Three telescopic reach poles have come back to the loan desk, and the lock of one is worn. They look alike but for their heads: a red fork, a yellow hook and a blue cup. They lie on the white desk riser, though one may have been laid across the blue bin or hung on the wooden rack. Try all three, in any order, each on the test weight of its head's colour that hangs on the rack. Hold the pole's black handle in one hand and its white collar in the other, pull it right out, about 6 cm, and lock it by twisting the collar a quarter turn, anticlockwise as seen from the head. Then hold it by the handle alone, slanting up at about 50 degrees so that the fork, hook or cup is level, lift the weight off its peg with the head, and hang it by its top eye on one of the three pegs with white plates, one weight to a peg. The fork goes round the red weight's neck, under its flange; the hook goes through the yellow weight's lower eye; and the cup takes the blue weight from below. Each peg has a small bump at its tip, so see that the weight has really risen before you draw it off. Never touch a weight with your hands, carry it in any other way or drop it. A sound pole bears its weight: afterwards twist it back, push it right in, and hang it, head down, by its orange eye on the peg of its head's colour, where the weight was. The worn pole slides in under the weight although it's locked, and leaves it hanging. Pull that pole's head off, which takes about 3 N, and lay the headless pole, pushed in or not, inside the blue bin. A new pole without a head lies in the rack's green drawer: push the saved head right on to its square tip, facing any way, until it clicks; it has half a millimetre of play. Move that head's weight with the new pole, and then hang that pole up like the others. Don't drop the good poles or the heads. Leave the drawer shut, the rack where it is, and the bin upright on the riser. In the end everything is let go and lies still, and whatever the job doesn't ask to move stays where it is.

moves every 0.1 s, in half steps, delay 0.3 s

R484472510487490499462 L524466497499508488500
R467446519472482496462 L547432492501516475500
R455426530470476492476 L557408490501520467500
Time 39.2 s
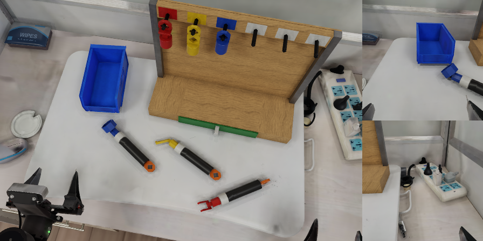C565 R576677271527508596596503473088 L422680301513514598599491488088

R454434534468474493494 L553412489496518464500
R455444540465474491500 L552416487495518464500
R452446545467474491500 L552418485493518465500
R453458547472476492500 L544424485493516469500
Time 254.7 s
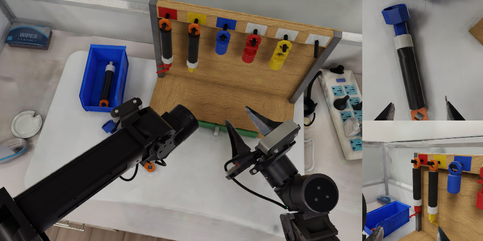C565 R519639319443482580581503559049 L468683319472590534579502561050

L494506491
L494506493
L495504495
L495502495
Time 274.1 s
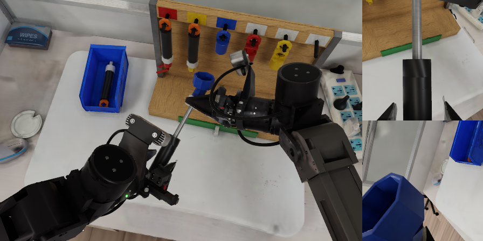C565 R496631320411530534538590520026 L485642298555565553580479444045

L502498502502502500460
L500498502502502500460
L500498502502500500469
L500498502502500500476
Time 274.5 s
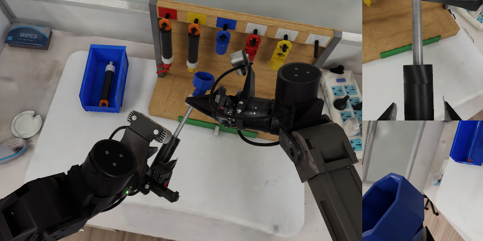C565 R496631320411530534538590520026 L486642299555565553579479442038

L500498502502500500476
L500498502502500500476
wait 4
R500502498498500500522
R500502498498500500522
R500502500498500500517
hold
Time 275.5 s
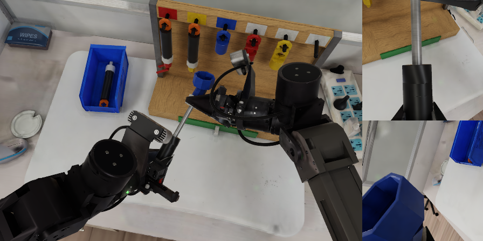C565 R496631320411529534538590521027 L486642299555564553579480442024

hold
hold
hold
R524492489 L502508502
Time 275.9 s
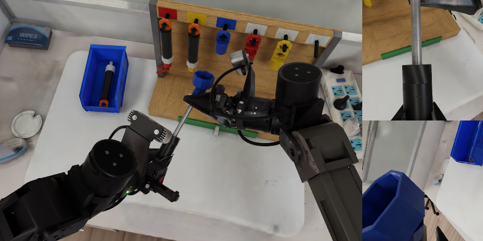C565 R496630320410529534537591521046 L486642299555564553579480442024

R546482476 L503516503498500500490
R558480473 L504520511506498499490
R557484478 L507522521514496497490
R557496482517502494500 L509532533518492498490
R561502481531506491500 L515538540518492498490
R564496484543508489500 L517540539518492496490
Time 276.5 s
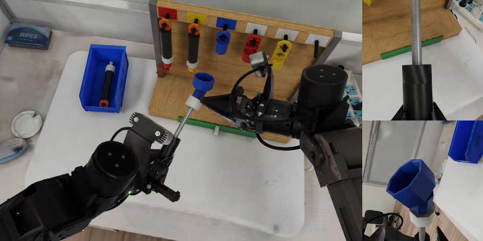C565 R504628318411529535537591519046 L486646300555563555579481442024

R565494488547508488500 L517538539520492496490
R563500489546508486500 L517534539520492496490
R563500489546508484500 L515534540520492496490
R565498488545510482500 L514534538520492496490
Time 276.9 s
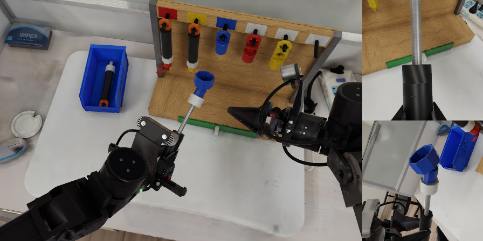C565 R516628314414527544543584532046 L488655306553557563582486444024

R565498488545510482500 L514534538520492496490
R565500488543512481500 L514532538520492496490
R565500488543512481500 L514532538520492496490
R565498488541512479500 L514532538520492496490
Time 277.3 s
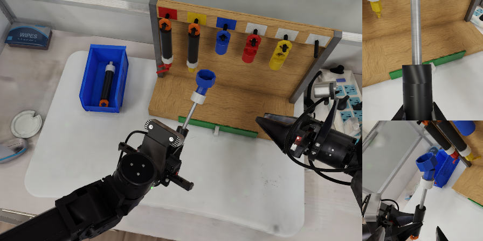C565 R529630312420522556553569549046 L491663312551549571584491446024

R565498488540512477500 L514534536520492496490
R565500488538512476500 L514532536520492496490
R565502488538514476500 L514532536520492496490
R559502490534514476500 L511526534520492496490
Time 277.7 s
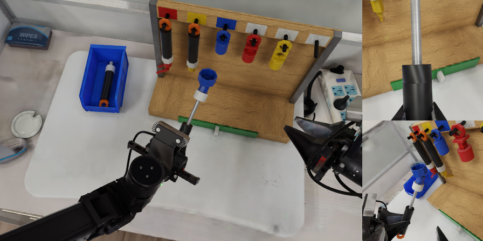C565 R541630310427517566564552557046 L494670318549541577585495448024

R549500492530512477500 L509518531518492496490
R539498492524508481500 L505510525513494495490
R523498495516504488500 L503504516509496496490
R518498496514506489500 L503500514
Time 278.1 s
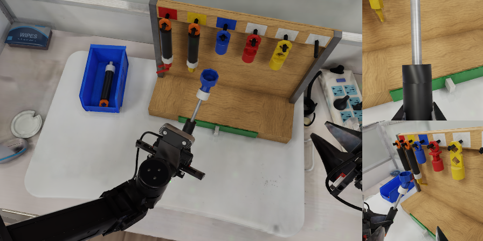C565 R555631308437510577576527559046 L497679325546531583588500452024

R520500496514506489500 L505498513
R522500497514508487500 L507498515
R520500498510508490500 L507498513
R516500499510506490500 L506500511500502498490
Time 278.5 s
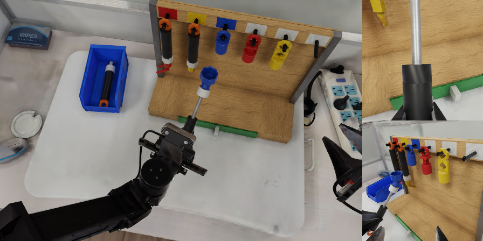C565 R560631306441507580580515558046 L497680328545526586589501454024

R516500499509506492500 L506500509
R516500499507504494500 L508498509
R516500499 L506498509
R510500500 L504500507
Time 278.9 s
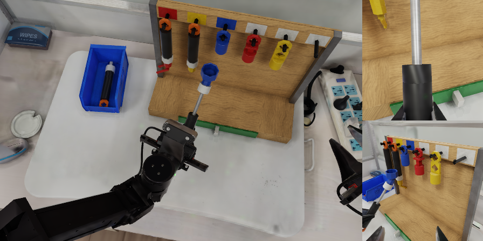C565 R563631306444505582583507556046 L498680330544525586589501454024

R502502502 L503500503
hold
hold
hold
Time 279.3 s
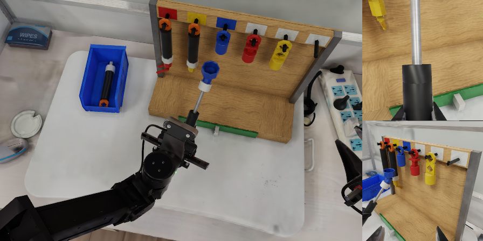C565 R566631305445504583583504555046 L499680331545525586589500454024

hold
hold
hold
hold
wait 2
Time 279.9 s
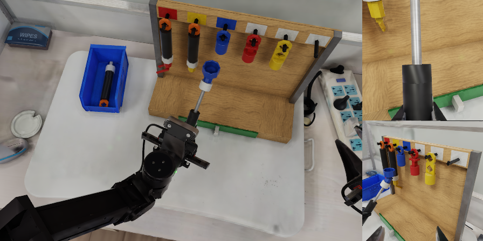C565 R566631305445504583583504555046 L499680331545525586588500453024

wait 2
L503502503
L506502509498502502490
L510502516
L513500522
L513502524
L514502528
L514500526
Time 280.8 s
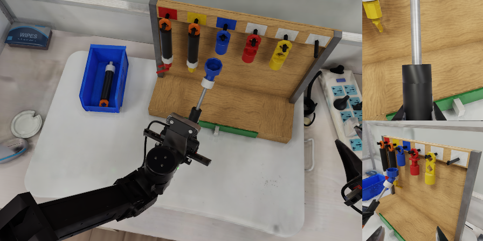C565 R566631305445504583583504555046 L500680333546526585588500453024

L513500524
L509498514502500500490
L504498509
L503496503
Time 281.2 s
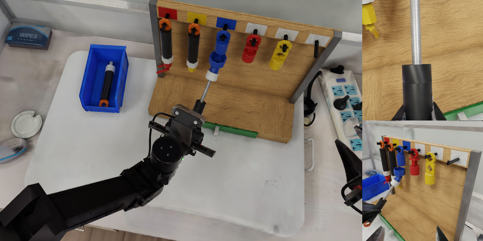C565 R566631305445504583583504555046 L503680339546526585588500453024

L502494502
L500496500
L500496502
L500490500
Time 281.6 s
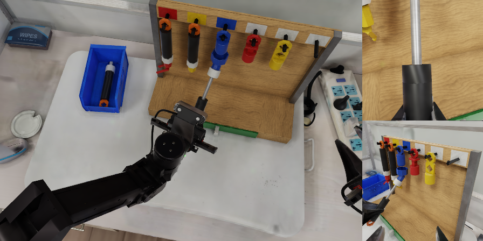C565 R566631306445504583583504555046 L504681340545526585588500453024

L500482500503500497490
L500476500
L500468498
L500464498
L500468498
L500472498
L500474498
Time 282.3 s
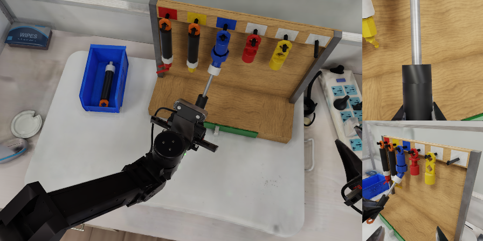C565 R566631306445504583583504555046 L504677341546525585588500453024

L500476498
L502474498
L502482500
L502490502502500500490
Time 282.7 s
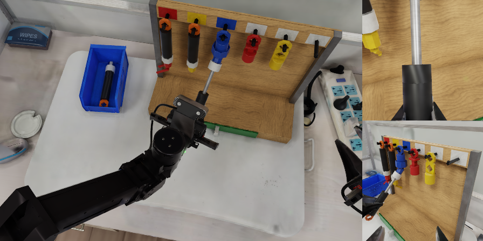C565 R566631306445504583583504555046 L504674341546525585588500453024

L500488502
L500488500
L500488500
L500488502
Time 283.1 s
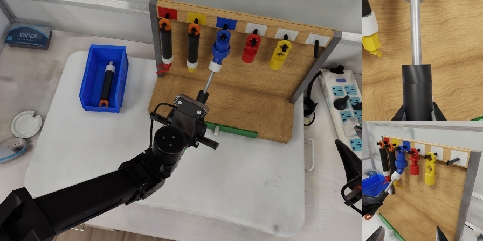C565 R566631306445504583583504555046 L504673340545527585588500453024

L500488502
L500488500
L500490500
L500490500
L500490500
L500492500
L500494502
L500494502
L500494500
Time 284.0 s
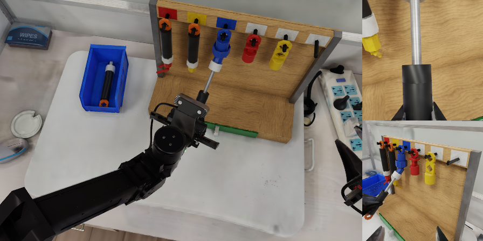C565 R566631306445504583583504555046 L504673340546527585588501453024

L500496500
hold
hold
hold
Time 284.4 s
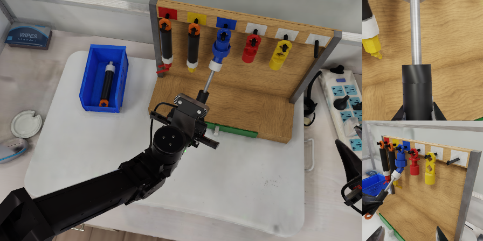C565 R566631306445504583583504555046 L504672340546526585588501453024

hold
L497502497
L494504491498498502490
L498500492
L501498496498500500490
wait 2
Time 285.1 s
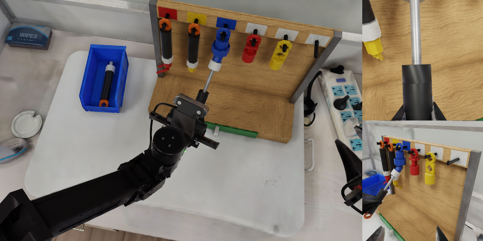C565 R566631306445504583583504555046 L504671340545525586588501453024

hold
hold
L500502498
L499502496
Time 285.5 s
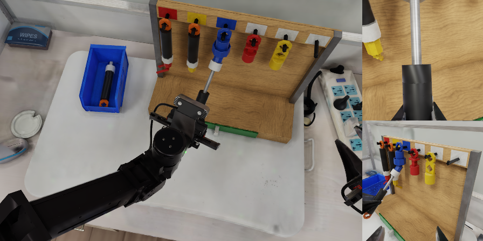C565 R566631306445504583583504555046 L504671339545525586588501453024

L498500488
L496500480502500498490
L496502472
L494500471
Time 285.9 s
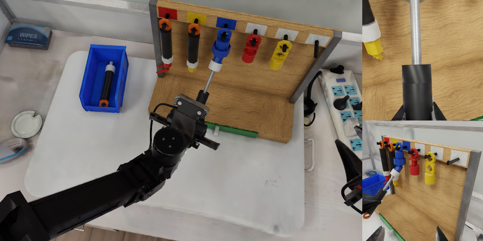C565 R566631306445504583583504555046 L504671339545526585588501453024

L495498466
L498498462
L518504459
L535508462
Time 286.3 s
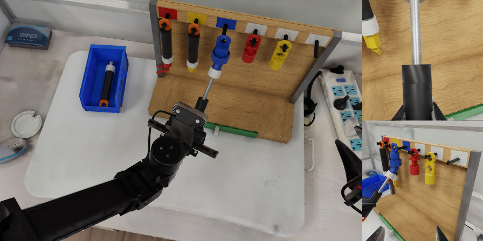C565 R566631306445504583583504555046 L503671334546525585588500452024

L551510469498498500490
L559512477
L562512483
L564514484
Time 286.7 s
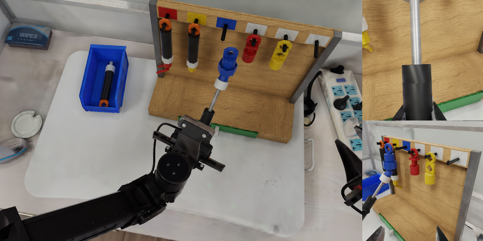C565 R566631306445504583583504555046 L508670326547524585588500452024

L566514484
L566514484
L564514484
L564514484499498504490
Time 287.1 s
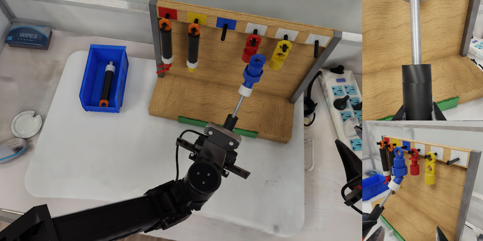C565 R566631306445504583583504555046 L521670323547524585588499452024

L537514490499498504490
L531514493499496504490
L534512497499496504490
L535512493
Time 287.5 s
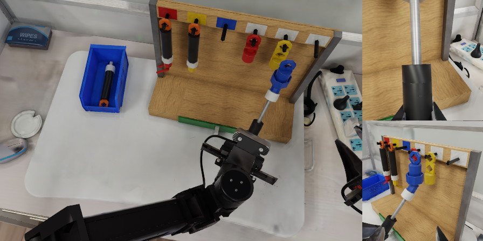C565 R566631306445504583583504555046 L535670320547524585587500451024

L530516496
L523516501
L518514506499496504490
L511512504
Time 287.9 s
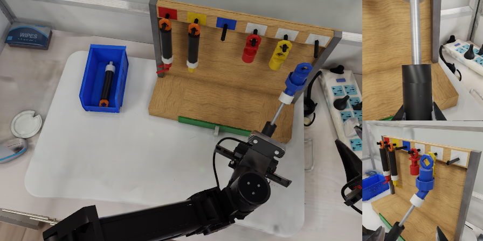C565 R566631306445504583583504555046 L541670319547524585588500452024

L509512502
L509512504
L511512506
L509512506
